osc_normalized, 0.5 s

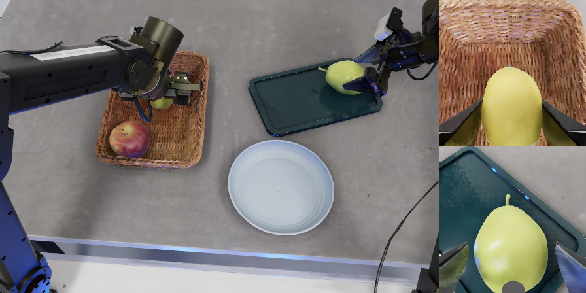R 505 -245 58, 20 66 -72, 92 -37 -9, 84. L 402 153 80, 54 1 -84, 2 -100 0, 51. Camera -120 2 712, 54 3 -84, 8 -100 1

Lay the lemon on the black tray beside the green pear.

[-0.034, -0.140, 0.201, 0.000, 0.000, 0.000, -1.00, 0.010, -0.002, 0.285, 0.002, 0.003, 0.000, 0.21]
